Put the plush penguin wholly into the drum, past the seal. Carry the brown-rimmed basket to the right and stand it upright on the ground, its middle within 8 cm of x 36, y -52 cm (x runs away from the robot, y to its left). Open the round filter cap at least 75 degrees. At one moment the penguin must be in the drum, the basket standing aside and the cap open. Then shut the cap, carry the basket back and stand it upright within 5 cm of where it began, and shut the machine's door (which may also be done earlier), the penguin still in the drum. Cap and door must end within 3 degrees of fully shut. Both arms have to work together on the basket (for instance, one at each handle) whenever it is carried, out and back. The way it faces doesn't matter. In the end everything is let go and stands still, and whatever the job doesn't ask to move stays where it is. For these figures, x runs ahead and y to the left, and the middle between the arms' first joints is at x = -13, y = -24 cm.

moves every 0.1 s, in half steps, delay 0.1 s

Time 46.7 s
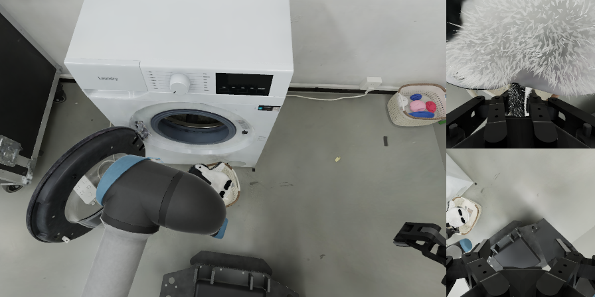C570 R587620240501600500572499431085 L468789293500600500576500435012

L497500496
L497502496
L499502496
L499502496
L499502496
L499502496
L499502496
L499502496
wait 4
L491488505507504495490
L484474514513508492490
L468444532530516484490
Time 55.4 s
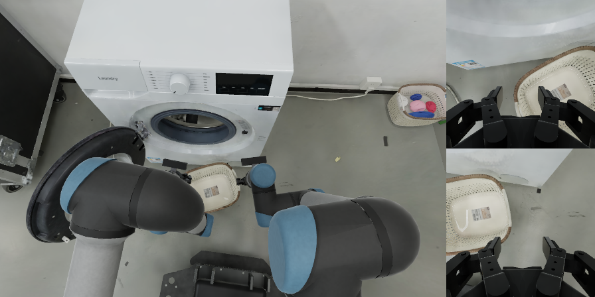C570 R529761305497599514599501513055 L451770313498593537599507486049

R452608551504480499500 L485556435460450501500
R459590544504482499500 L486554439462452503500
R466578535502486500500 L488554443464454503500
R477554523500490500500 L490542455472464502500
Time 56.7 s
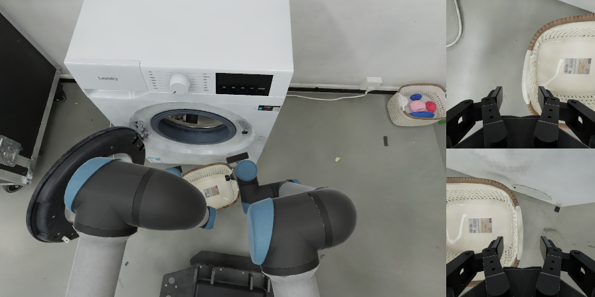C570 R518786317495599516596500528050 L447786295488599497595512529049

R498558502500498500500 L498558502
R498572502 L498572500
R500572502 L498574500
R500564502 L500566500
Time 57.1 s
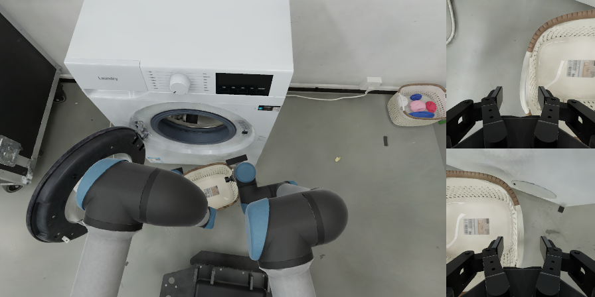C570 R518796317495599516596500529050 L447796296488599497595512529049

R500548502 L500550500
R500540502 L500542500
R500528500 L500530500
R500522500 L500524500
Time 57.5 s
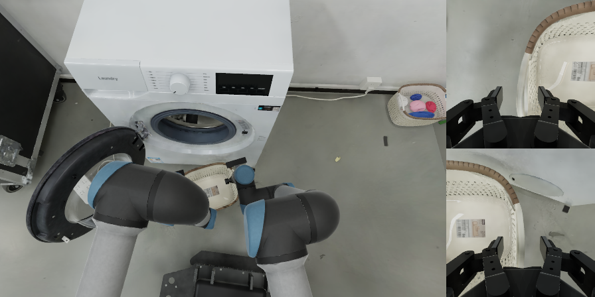C570 R518805317495599516596500529050 L447805296488599497595512529049

R500512502500500500490 L500514500500500500492
R500508502500500500490 L500508500500500500492
R500502502500500500460 L500504500500500500460
R500500500502500502460 L500502498500500500460
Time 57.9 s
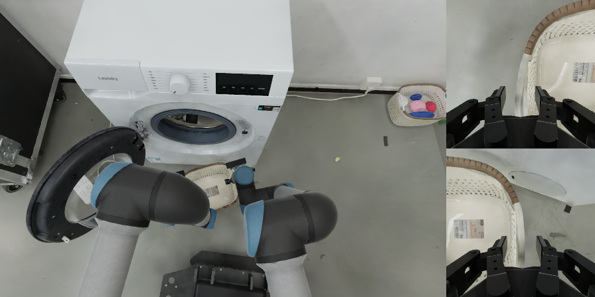C570 R518807317495599516596500529040 L447807296488599497595512529040

R500498502502500502461 L500500498500500500461
R500498500500500500475 L500500500500500500476
R502500500500500500490 L500500500500500500489
R500498500500500500490 L500498500500500500492
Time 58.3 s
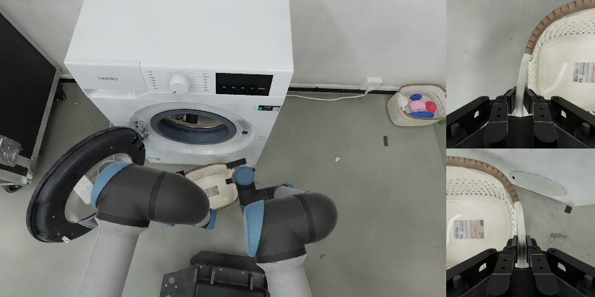C570 R518807317495599516596500529010 L447807296488599497595512529008

R500498502500500500490 L500498500500500500492
L500500500500500500492
hold
hold
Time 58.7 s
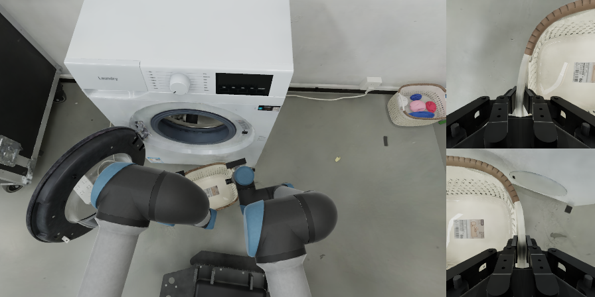C570 R518807317495599516596500530010 L447807295488599497595512529008

R502480500 L500480500
R502464500 L500464500
R524434495 L522434499500502500492
R547416492502504500490 L544418498
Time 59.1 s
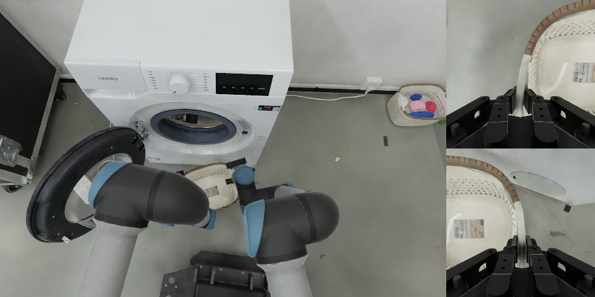C570 R518804316495599516596500530010 L447804295488599496595512529008

R596434477502508500490 L590436492500506500492
R627466469502510500490 L620468490500510500492
R650490462500510500490 L643492485500512500492
R650490462500510500490 L645492485500510500492
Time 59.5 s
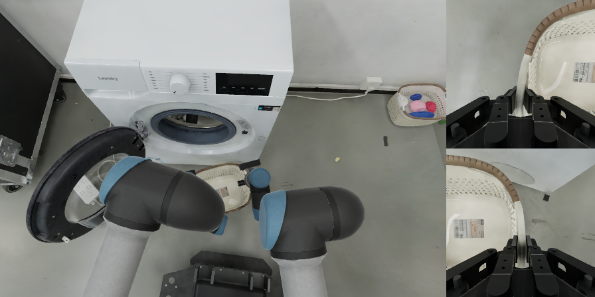C570 R535795311496599516597500526010 L463795293488599496596512525008

R650490462500510500490 L645492485502510500492
R650492462502510500490 L646492487502510500492
R650490462502512500490 L646490487502510500492
R650490462502512500490 L646490487500510500492
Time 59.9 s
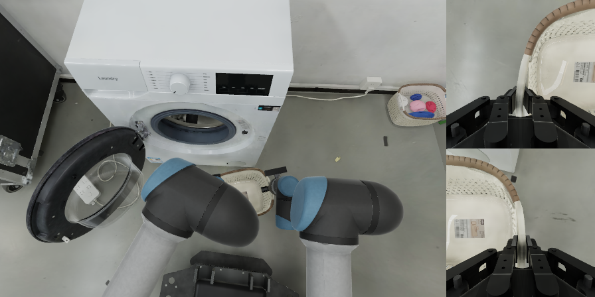C570 R561795303496599516598500520010 L489795289488599497597512519008

R650490460502512500490 L646490487500512500492
R650490462502510500490 L648492487502512500492
R650490462502510500490 L648492487502510500492
R650492460500510500490 L648492487502510500492
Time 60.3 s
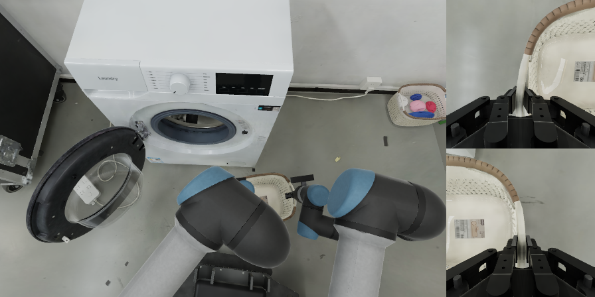C570 R588795295497599517599501513010 L514795286487599498598513512008

R650492458500510500490 L648492487500510500492
R650492458500512498490 L649492484500510500492
R646490461502510498490 L645494485500510500492
R642492461502510498490 L641496483500510500492
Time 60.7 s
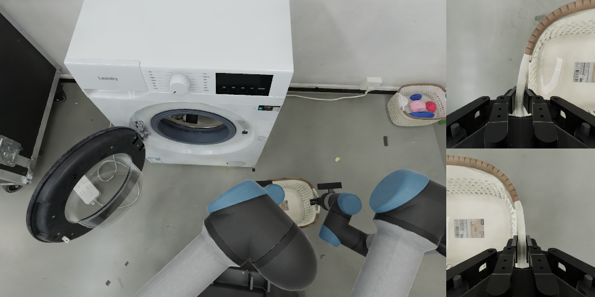C570 R618794287499599516600500505010 L543794283487599499599513505008

R619500466502508500490 L619504486502510498492
R599510471500508500490 L601514487500508498492
R558532484 L559538492
R533552492 L533556494
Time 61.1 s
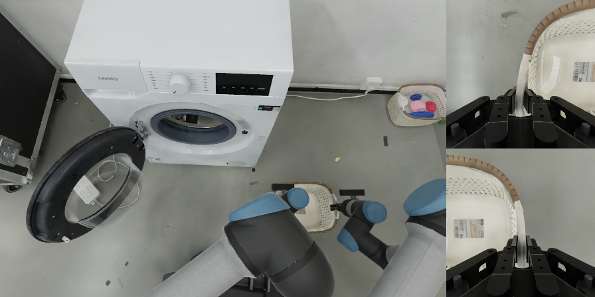C570 R635795282500599517600500501010 L560795281488599500599512501008

R508556499 L510558497
R504548499 L506550497
R502532500 L504534497
R502526500 L504526497
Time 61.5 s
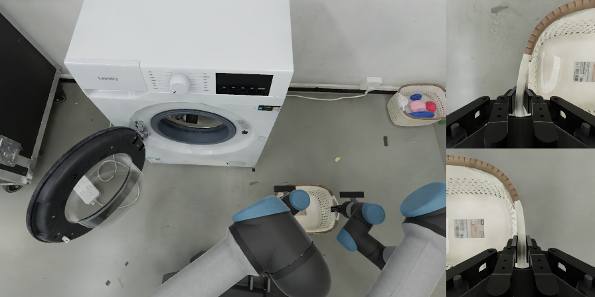C570 R637804281500599517600500501010 L563804281488599499599512500008

R502512500 L504512497
R502504500 L504506499
hold
hold
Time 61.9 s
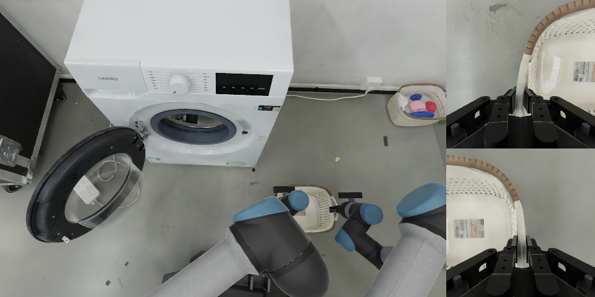C570 R637807281500599517600500501010 L563807281488599499599512500008

R502498500502500500514 L502498498502500500514
R502496500502500500506 L502498498502500500509
R500496500500500500522 L502496498500500500527
R500496500500502500514 L504494501500500500518
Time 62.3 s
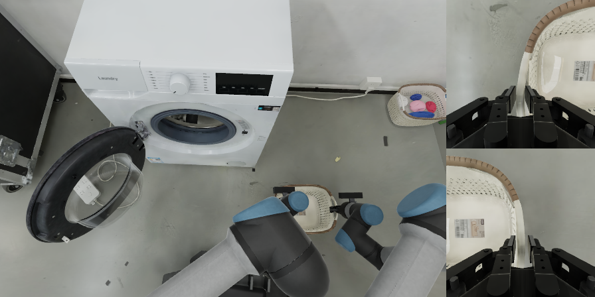C570 R637807281500598517600500501018 L563807281488599500599512501018

R502494502500502500531 L504492501500500500530
R502494502500500500520 L504490503500500500518
R502494500500500500516 L504470501500500500514
R502496502 L504452503
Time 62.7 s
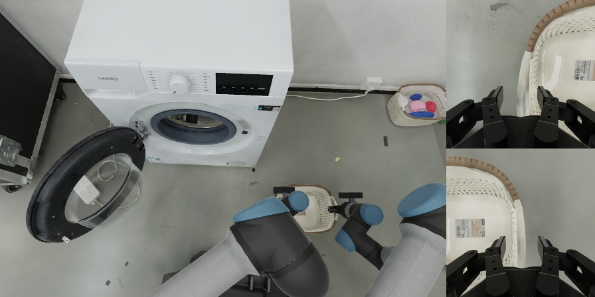C570 R637807281499599517600500501048 L562806280487599499599513501049

R502494502 L490428519510502497505
R502496502 L475420538517504494505
R502496502 L441446570531506490518
R503496504 L420480593541508487513
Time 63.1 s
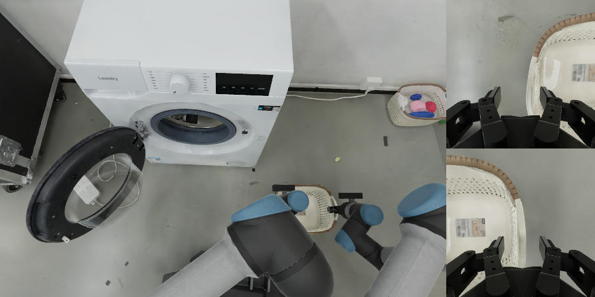C570 R637806281499599517600500501048 L559796284489599506599511500054

R503496504 L403508606549508486526
R503496504 L401514604551508485514
R503496504 L400530600551508489518
R502496502 L400542598551508491506
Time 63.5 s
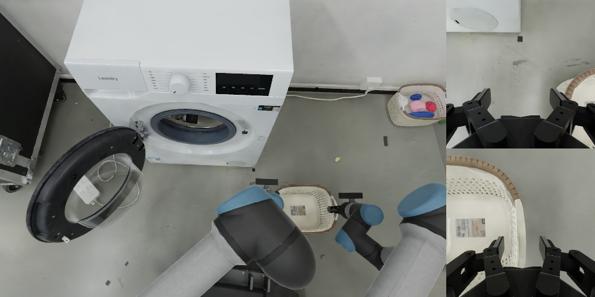C570 R637806281500599517600500501048 L543797302500594535600502497080

L405560591552508495500
L409568589552508495500
L414574584552508497500
L416572582550508495500
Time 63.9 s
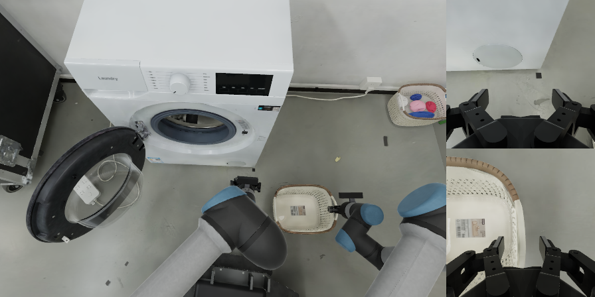C570 R637806281500599517600500501048 L527807319506577564600499492085

L428562568542506496500
L439554556536506497500
L459536538524504499500
L469526526518502500500
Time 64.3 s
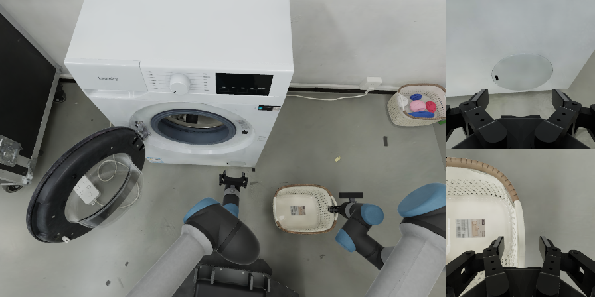C570 R637806281500598517600500501048 L513819332511556582599500487085

L485512512508500501500
L493506505
hold
hold
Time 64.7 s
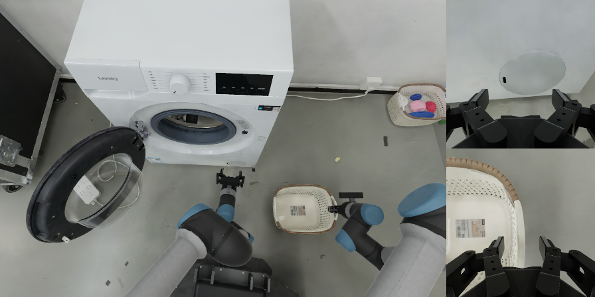C570 R637806281500598517600500501048 L512820334511553584599500487085

hold
L501506508
L502512518
L505518526
L506520527
L505516522
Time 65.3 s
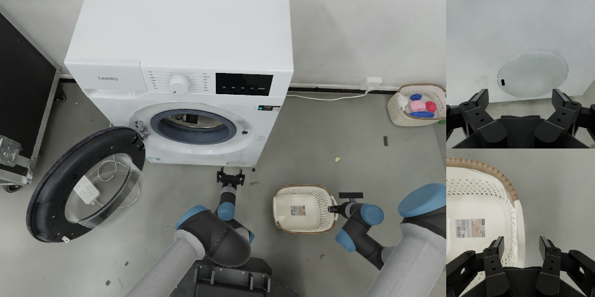C570 R637806281500598517600500501048 L513822337511553584599500487085

L502512516
L501508510
L501508510
L501508510
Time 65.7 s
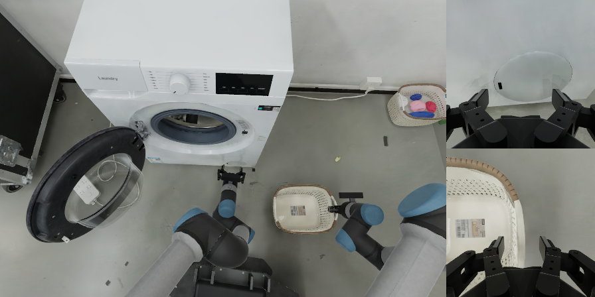C570 R637806281500598517600500501048 L513824340511553584599500487085

L501508508
L501506506
hold
hold
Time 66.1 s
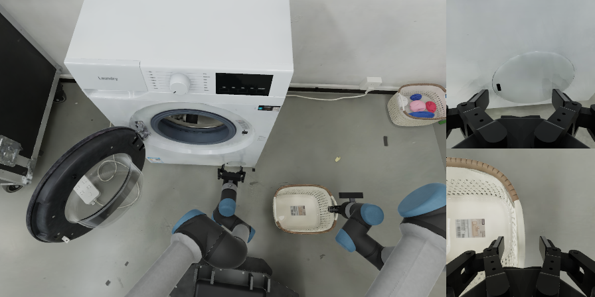C570 R637806281500598517600500501048 L513825341511553584599500487085

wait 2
L504500499
L510500499
L514500498
L516498500
